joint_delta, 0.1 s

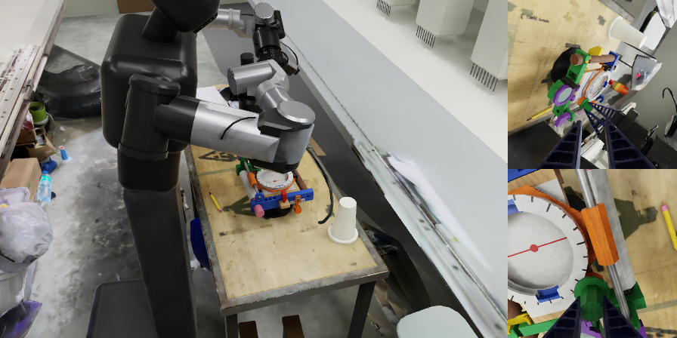R joints -84 -31 69 -119 -76 91 113, 236 23 138, 2 0 -100, -99 14 -2, 20. L joints -15 79 -9 -88 136 79 60, 334 259 226, 11 -82 -57, 52 -44 73, 23. Camera 113 -981 905, 9 78 -62, 99 -12 0

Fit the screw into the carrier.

R500501500500500501501480 L500500500500500500500499
